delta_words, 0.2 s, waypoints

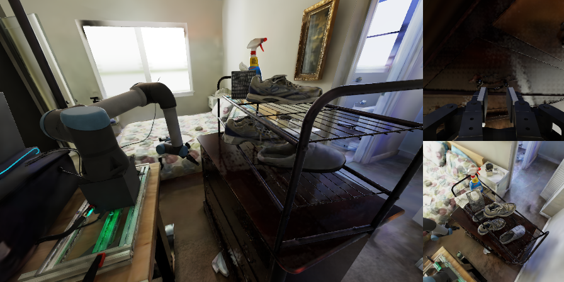R -145 621 929, 77 48 -41, 3 -68 -74, 22. Camera 442, -2 43 90, 100 5 0

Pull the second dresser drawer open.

R left 2 down 54 near 16 tipnear 17 ccw 6 tipleft 5 open 1
